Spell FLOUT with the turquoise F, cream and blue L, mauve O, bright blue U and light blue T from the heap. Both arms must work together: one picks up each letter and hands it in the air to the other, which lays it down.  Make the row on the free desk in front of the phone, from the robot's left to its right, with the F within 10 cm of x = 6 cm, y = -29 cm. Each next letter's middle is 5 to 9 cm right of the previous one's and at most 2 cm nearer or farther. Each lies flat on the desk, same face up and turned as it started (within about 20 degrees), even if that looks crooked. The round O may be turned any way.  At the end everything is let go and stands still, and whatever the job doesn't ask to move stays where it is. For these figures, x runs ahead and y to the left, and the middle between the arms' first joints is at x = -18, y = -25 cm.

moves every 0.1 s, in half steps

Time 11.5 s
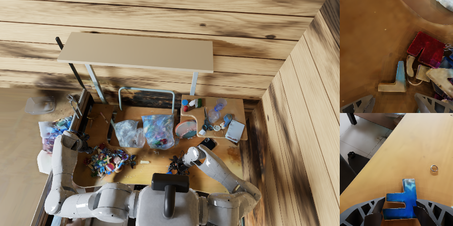C559 R507819331441577474460500592036e597758290 L378813370514597522587499450043e390739280

L494500503
L494500501
L496500501
L496500501
hold
hold
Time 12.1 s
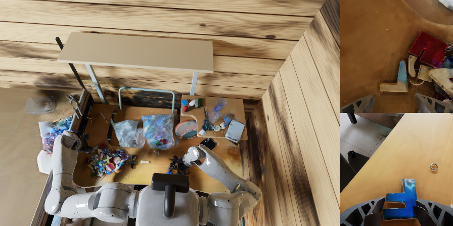C559 R507819332442577475460500592036e597757291 L378813370513597522587499450043e390739280

hold
hold
R500500500500500500514 L500502500
R500500500500500500510 L500504500
R500498500500500500506 L501514504
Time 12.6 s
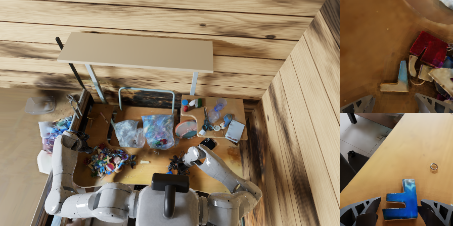C559 R507819332442577475460500592046e597757291 L378814370513597522587500450043e390740280

R500494500 L503524508500498500500
R504482501 L505528507
R509470503 L505526507
R518462509e522476511 L503516506
R522460513e524470510 L503508504
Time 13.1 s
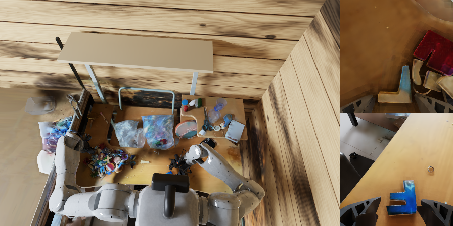C559 R510814332441577474460500592046e600754292 L378819372513597522587500451043e392743282

R520472511 L501502504502500500485
R511484504 L502502502500500500485
R502492502 L502500500500500500491
R500496502 L500500500500500500494
L500500500500500500494
L500500500500500500494
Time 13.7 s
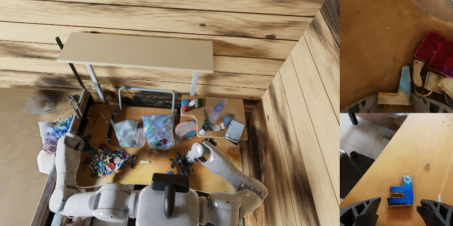C559 R512811333442577475460500592046e602752293 L378820372513597523587500451035e392742282

R498496500500500500472 L500490500500500500504
R496496503500500500472 L500480500
R489492506502502500484 L498448502
R483490509504506499500 L498424502
R476486514506508499500 L516428499504506499500
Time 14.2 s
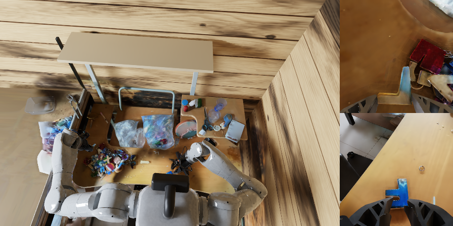C559 R510810335442578477463499593019e601752294 L379809372513596523587500451035e390739280

R470484515506508497500e495496517 L537448494506512497500
R468482515508508497500e493496519 L578476481507520495500
R470480515508508497500 L606490477509528492500
R468482515508508497500 L633502470511532490500
R468482515508508497500 L639500469513534490500
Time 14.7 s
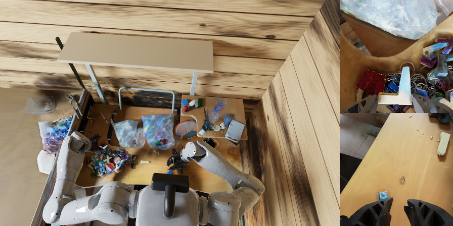C559 R503805339443581487471495596019e599752297 L403804367524593527575499434035e391741271

R468482513506508497500 L643500468513536490500
R468482513506508497500 L641500469513536492500
R468482515508508497500 L643500468513536492500
R468482515508508497500 L644502466513536490500
R468482515508510497500 L644502466513536490500
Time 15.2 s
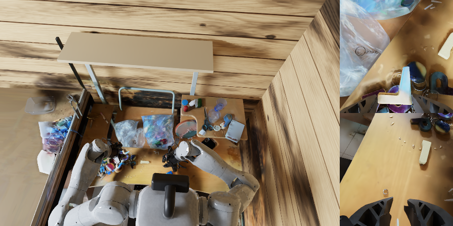C559 R496802343445583495479492597019e595754301 L435804361539588527553503415035e395746265

R466482516508510497500 L644502466513536490500
R466482514506508497500 L645498468513536490500
R468480513506508497500 L645498468513536490500
R472482513508506499500 L629498471513532490500
R475486510506506499500e475512508 L611498474511528492500
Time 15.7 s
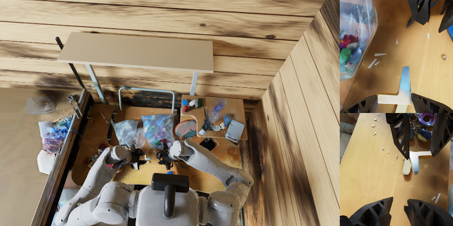C559 R489797347448585505487486598019e589755305 L472805352554581523524511404035e399752267

R483492507e480512503 L572498484505518495500
R488494500 L541498491503510495500
R496500501 L514498498
L504500499
hold
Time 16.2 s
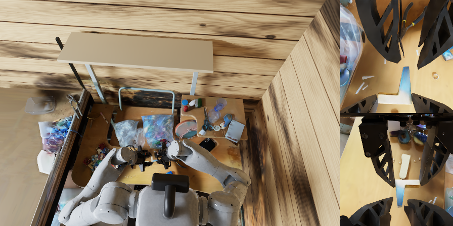C559 R487796348448585506488486598019e587756306 L479804351558579521518512402035e401754269

hold
R498502500
R498506500502502500500
R494516501
R490524500500502498500
R488528500
R488528502
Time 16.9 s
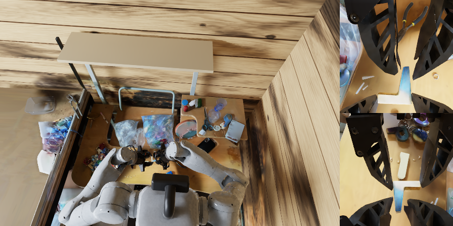C559 R485801348449585508490485598019e585758305 L479804351558579521518512402035e401754269

R492522501
R496514499502500498500e488514488
R498506498502500500487e490512489
R495500495498500502487
R498498498500500500494
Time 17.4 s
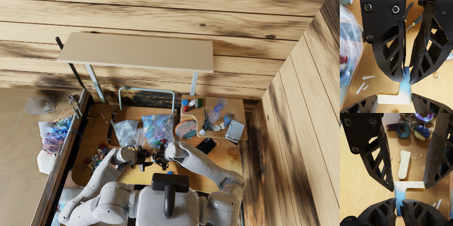C559 R485803348449586508490485598009e583760304 L479804351558579521518513402035e401754269

hold
hold
hold
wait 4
L496494499500500500514
L493488497500500500514
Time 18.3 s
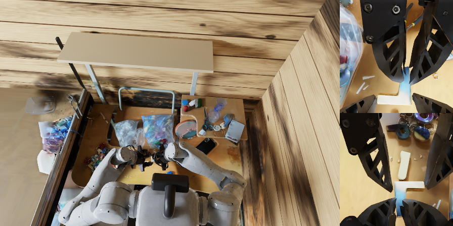C559 R484803348449586508490484598009e583760304 L479804351558579521518512402042e400753269

R502502500 L483476493500500502510
R504502501 L472466490
R521506492496490501500 L457474497502508512500
R536512486494480501500 L446490503503516520500
R573520478490464502500e546480486 L415498512506530536500
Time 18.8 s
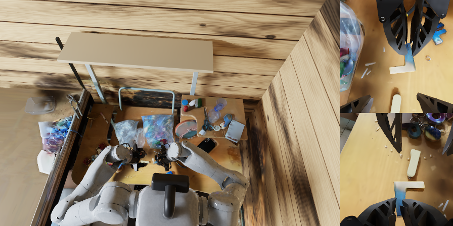C559 R487804346448585502482486597009e586759303 L471799349553583518511514402048e395748270

R596524466486448502500e555470489 L385502517506542550500
R618530464486442500500 L364502522510548559500
R621530462486436500500 L358504521510552563500
R619532462484438501500 L357504519508554560500
R612530463484442501500e523462518 L359502519505554556500e478414526
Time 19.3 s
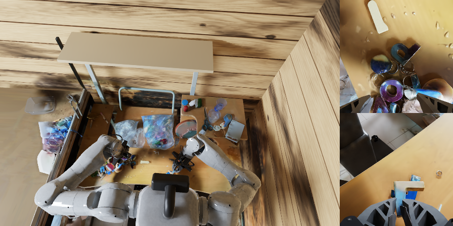C559 R513810334455581462432496573008e596751302 L438800353512599510460514409048e385727282

R585528474490458500500e518464521 L359502519505556540500e479372518
R564526485493472497500 L359504517502560526500
R533526491496486499500 L360506511496564515500
R514526498 L373512505491566506500e512398524
R502522500e503480518 L405520503490560502500e507460519
